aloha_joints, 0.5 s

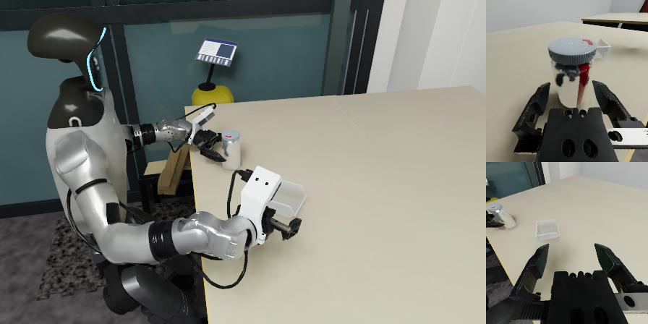R joints -30 -55 -8 20 30 30 63, 369 -242 159, 70 63 -32, 66 -75 -1, 82. L joints -6 28 8 6 -19 10 -49, 334 155 47, 75 -63 -19, -64 -77 2, 77. Camera 184 -802 689, 16 80 -57, 98 -19 0
[-0.102, 0.493, 0.140, 0.103, -0.334, 0.173, -0.858, 0.94, -0.520, -0.964, -0.143, 0.357, 0.521, 0.520, 1.107, 1.00]

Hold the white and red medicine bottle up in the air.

[-0.135, 0.479, 0.113, 0.118, -0.312, 0.173, -0.842, 0.93, -0.520, -0.964, -0.143, 0.357, 0.521, 0.520, 1.107, 1.00]
